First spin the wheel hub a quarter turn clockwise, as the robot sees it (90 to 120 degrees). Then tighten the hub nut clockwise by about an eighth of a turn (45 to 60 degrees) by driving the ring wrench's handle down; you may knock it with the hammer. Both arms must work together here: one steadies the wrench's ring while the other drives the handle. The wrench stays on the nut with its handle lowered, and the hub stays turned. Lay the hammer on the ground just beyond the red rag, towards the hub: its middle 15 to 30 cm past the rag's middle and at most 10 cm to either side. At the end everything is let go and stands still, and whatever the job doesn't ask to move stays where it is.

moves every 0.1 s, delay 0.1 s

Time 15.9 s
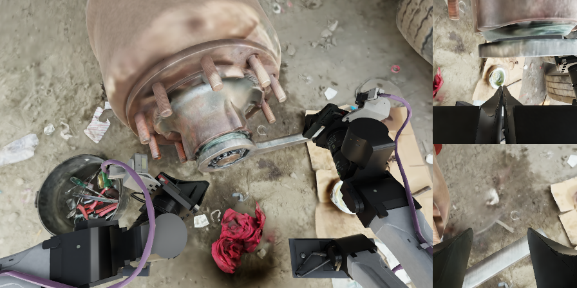C570 R559637323504541591593532481063 L487622281536550579561424521000

R508514502497506499500 L498500503502497500500
R507515501496506500500 L499500502
R506515499496505501500
R503510499497503502500
R501508498498502502500
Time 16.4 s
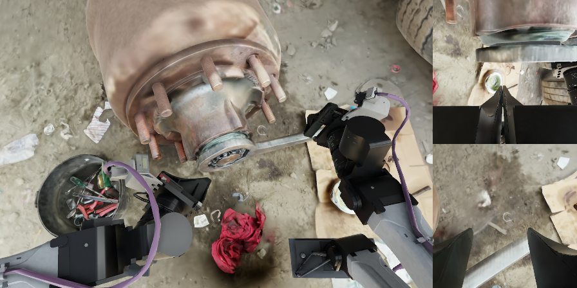C570 R561639323508542590593530478063 L487622282534549580560423522000

R501507498
R501506498
R500505498
R500506498
R500505498
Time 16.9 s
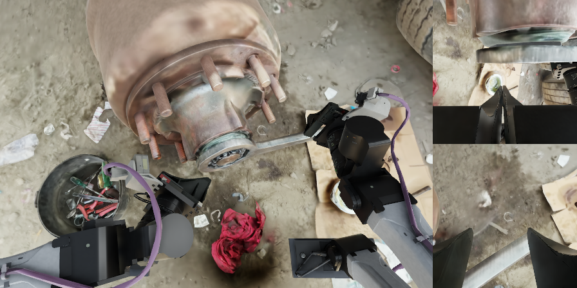C570 R561639323509542590592531476063 L487622282533549581560423521000

R500505498
R500502499
hold
hold
hold
R500502500500500500460 L497495508
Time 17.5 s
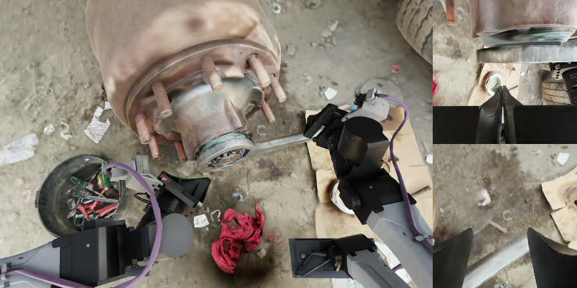C570 R561640323509543590592531476063 L487622282533549581560423521000

R500503500500500500460 L494491517
R499505499500500500460 L490492521501499501500
R499505500500500500476 L489492519502498501500
R498506500501500500487 L491492513502498501500
R497507500 L491493509502498501500
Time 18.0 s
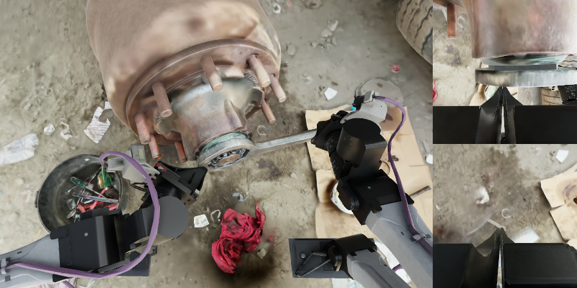C570 R561642322509544589592530476000 L485621288530548582560423522000

R496510500 L492493508502498501500
R494511500 L492493508502497500500
R492521497498500504500 L492491508502497500500
R489530495495500508500 L493489509502497500500
R484540492492501513500 L494485509502497500500
